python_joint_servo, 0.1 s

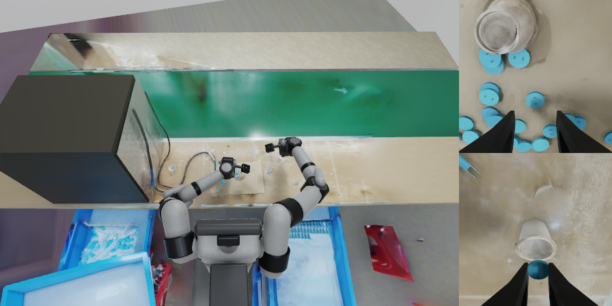R joints -49 38 -50 -64 -23 8 -65, 555 -300 78, 10 -2 -100, 99 7 9, 16. L joints -26 14 -55 -96 -60 51 -89, 446 1 38, 0 -1 -100, -100 9 0, 33. Camera -193 -5 1337, 51 0 -86, 0 -100 0
right.servo_j([-0.847, 0.669, -0.873, -1.113, -0.404, 0.137, -1.138])
right.gripper.move(0.016)
left.servo_j([-0.462, 0.251, -0.965, -1.671, -1.040, 0.888, -1.556])
left.gripper.move(0.033)

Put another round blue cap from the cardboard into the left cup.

right.servo_j([-0.847, 0.669, -0.872, -1.112, -0.405, 0.135, -1.138])
right.gripper.move(0.000)
left.servo_j([-0.464, 0.247, -0.965, -1.662, -1.043, 0.892, -1.556])
left.gripper.move(0.034)
